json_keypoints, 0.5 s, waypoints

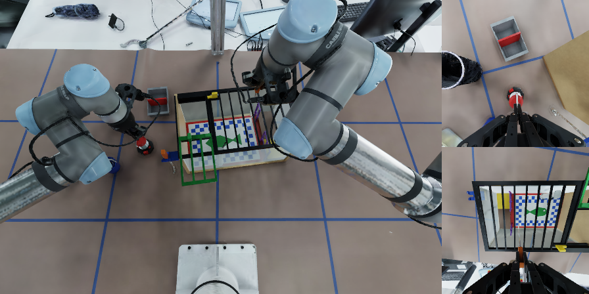R 576 -135 283, 31 4 -95, -12 99 0, 12. L 488 283 111, 0 0 -100, -29 -96 0, 5. Camera 186 -8 796, 35 -2 -94, -1 -100 1
{"right": {"points": [539.3, -140.1, 397.2, 577.9, -151.3, 283.0, 574.0, -119.4, 283.0]}, "left": {"points": [488.2, 282.6, 231.1, 484.4, 271.3, 111.1, 491.5, 295.0, 111.2]}}

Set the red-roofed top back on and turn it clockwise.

{"right": {"points": [539.3, -140.0, 397.0, 577.2, -145.2, 282.8, 574.8, -125.4, 282.8]}, "left": {"points": [488.1, 282.6, 224.6, 485.0, 273.4, 104.6, 490.7, 292.5, 104.7]}}
